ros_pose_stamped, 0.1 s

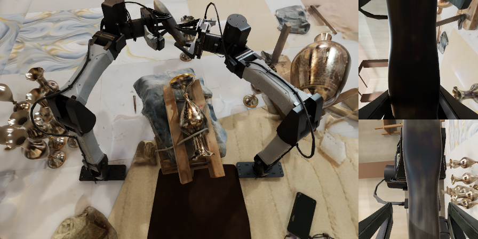R 354 2 446, 28 96 5, -6 7 -100, 63. L 432 41 440, 39 -91 -11, -6 9 -99, 43. Camera -197 7 886, 47 0 -88, -2 -100 -1
right_pose: {position: {x: 0.3545, y: 0.0015, z: 0.4460}, orientation: {x: -0.680, y: 0.124, z: -0.075, w: 0.719}}
right_gripper: {position: 0.0633}
left_pose: {position: {x: 0.4325, y: 0.0407, z: 0.4401}, orientation: {x: -0.157, y: 0.727, z: -0.656, w: 0.129}}
left_gripper: {position: 0.0427}

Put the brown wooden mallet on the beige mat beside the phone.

right_pose: {position: {x: 0.3555, y: 0.0075, z: 0.4452}, orientation: {x: -0.679, y: 0.130, z: -0.080, w: 0.718}}
right_gripper: {position: 0.0214}
left_pose: {position: {x: 0.4323, y: 0.0419, z: 0.4412}, orientation: {x: -0.157, y: 0.727, z: -0.656, w: 0.129}}
left_gripper: {position: 0.0000}
